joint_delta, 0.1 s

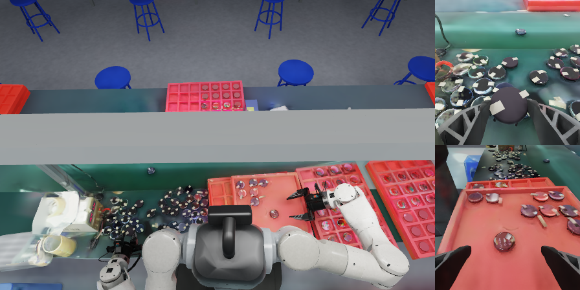R joints -156 -15 131 -100 41 -21 74, 230 -298 152, 0 82 -58, 100 0 0, 82. L joints 160 -86 -138 -117 -30 3 -35, 139 447 88, 83 3 -56, 4 -100 0, 40. Camera -170 23 1340, 53 1 -85, -1 -100 -2

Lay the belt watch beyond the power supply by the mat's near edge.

R500500500500500500500501 L513490517559521420459486
